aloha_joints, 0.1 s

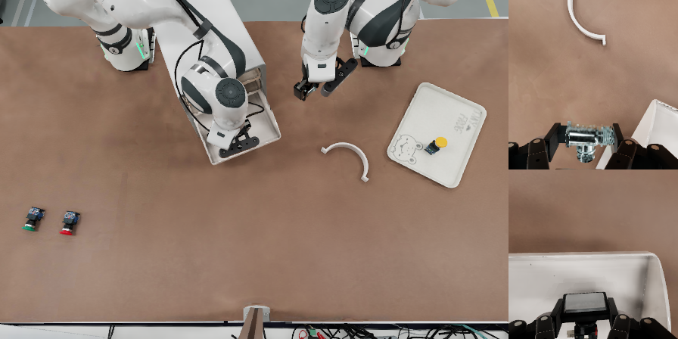R joints 34 30 13 -100 -6 119 27, 426 -83 115, -14 -11 -98, 40 -92 5, 52. L joints -33 -8 -15 -134 -3 124 -92, 321 177 232, -3 1 -100, 73 -69 -3, 61. Camera 867 25 1045, -33 -2 -94, 0 100 -3
[-0.579, -0.131, -0.259, -2.341, -0.049, 2.172, -1.604, 0.69, 0.593, 0.520, 0.229, -1.740, -0.108, 2.075, 0.472, 0.59]

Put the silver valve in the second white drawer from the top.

[-0.581, -0.219, -0.233, -2.407, -0.106, 2.166, -1.535, 0.23, 0.606, 0.570, 0.221, -1.693, -0.121, 2.075, 0.494, 0.15]
